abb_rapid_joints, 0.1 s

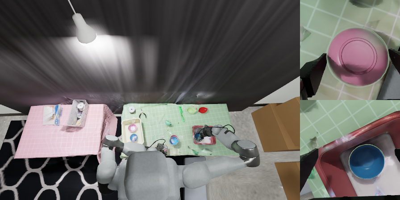R joints 30 14 -119 81 45 0 -33, 308 -465 135, 8 25 -96, 89 -46 -5, 99. L joints 23 -75 82 -93 -74 25 -41, 202 -144 51, 19 -39 -90, -85 -52 4, 80. Camera 64 -20 1560, 41 0 -91, -3 -100 -1
T_ROB_R: MoveAbsJ [29.9,14.0,-118.9,81.2,45.1,-0.1,-33.0], vmax, fine, tool0;
T_ROB_R: g_MoveTo 99.2;
T_ROB_L: MoveAbsJ [23.4,-75.2,82.4,-92.5,-73.9,24.9,-40.5], vmax, fine, tool0;
T_ROB_L: g_MoveTo 79.6;

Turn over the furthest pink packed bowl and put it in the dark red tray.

T_ROB_R: MoveAbsJ [30.0,12.3,-118.1,83.0,47.5,5.4,-35.2], vmax, fine, tool0;
T_ROB_R: g_MoveTo 100.4;
T_ROB_L: MoveAbsJ [21.1,-68.0,77.9,-97.0,-78.9,21.7,-31.7], vmax, fine, tool0;
T_ROB_L: g_MoveTo 59.7;
